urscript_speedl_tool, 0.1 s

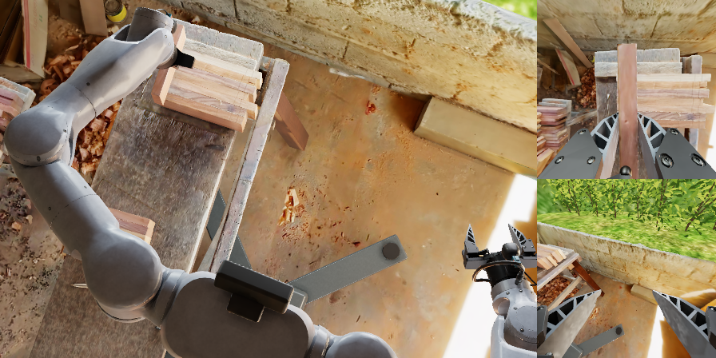R 457 1373 145, 0 57 82, 100 -2 1, 78. L -232 1474 538, 0 99 16, 96 5 -29, 20. Camera 1646, 0 98 18, 100 0 0

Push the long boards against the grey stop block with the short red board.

speedl(in_tool([0.000, 0.000, 0.000, 0.00, 0.00, 0.00]), a=5) # right
rq_move(0) # right
speedl(in_tool([-0.006, 0.028, -0.006, 0.00, 0.00, 0.00]), a=5) # left
rq_move(255) # left
